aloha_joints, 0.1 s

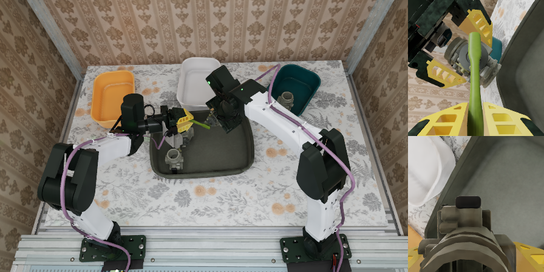R joints 33 109 99 -54 3 89, 376 -31 170, 38 22 -90, -70 -56 -43, 59. L joints -17 96 48 27 59 90, 359 66 180, 25 -95 -18, -36 9 -93, 12. Camera -154 -19 956, 50 4 -86, 1 -100 -5
[-0.305, 1.680, 0.840, 0.478, 1.029, 1.566, 0.13, 0.583, 1.909, 1.733, -0.939, 0.053, 1.545, 0.63]

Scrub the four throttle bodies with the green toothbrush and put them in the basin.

[-0.303, 1.677, 0.842, 0.479, 1.026, 1.572, 0.00, 0.583, 1.909, 1.733, -0.939, 0.053, 1.545, 0.19]
